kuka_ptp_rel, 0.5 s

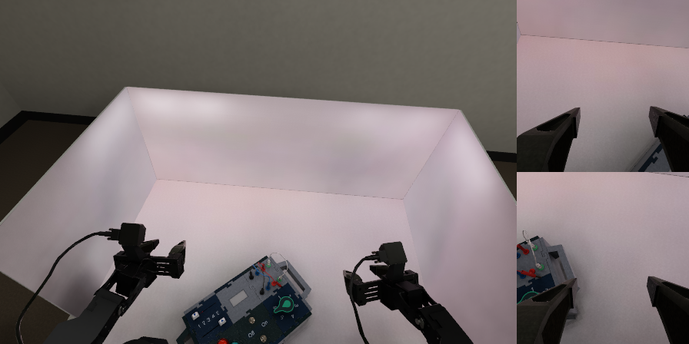R joints 16 -49 61 2 32 0, 240 -218 274, 66 25 -71, 30 -95 -6, 67. L joints -12 -59 62 8 30 -20, 242 263 314, 83 -12 -54, -3 -99 16, 66. Camera -51 30 927, 68 4 -74, 9 -100 2

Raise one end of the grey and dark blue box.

R: PTP_REL {A1 7.31, A2 16.41, A3 -5.81, A4 -1.74, A5 2.05, A6 -2.15}
R: GRIP(48.8)
L: PTP_REL {A1 -8.05, A2 0.06, A3 0.31, A4 2.45, A5 18.20, A6 -13.41}
L: GRIP(36.4)
